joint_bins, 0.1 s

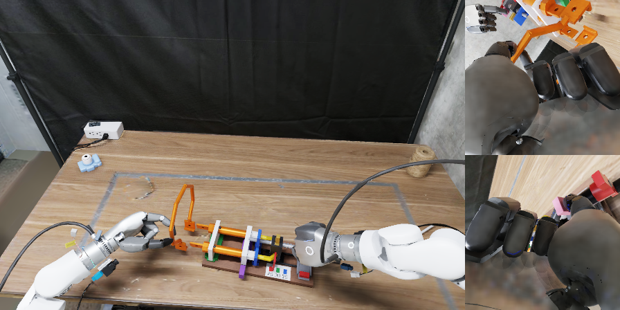R joints -67 -65 -4 -139 -95 47 10, 413 -145 114, 82 -18 -55, -17 -98 7, 8, tips -65 -155 226, -66 -171 228, -31 -138 134, -12 -143 127, 7 -146 125. L joints 68 43 7 -74 -26 -55 -35, 394 212 150, -15 -95 -28, 99 -15 -1, 8, tips -47 161 216, -48 179 217, -18 147 127, 0 152 117, 17 159 112. Camera -65 50 836, 75 2 -66, 4 -100 1

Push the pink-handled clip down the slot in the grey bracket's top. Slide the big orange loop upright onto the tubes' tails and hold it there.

128 128 128 128 129 128 128 0 128 128 128 128 128 128 128 128 128 128 128 128 128 128 128 129 127 127 127 131 127 132 0 128 128 128 128 128 128 128 128 128 128 128 128 128 128 128
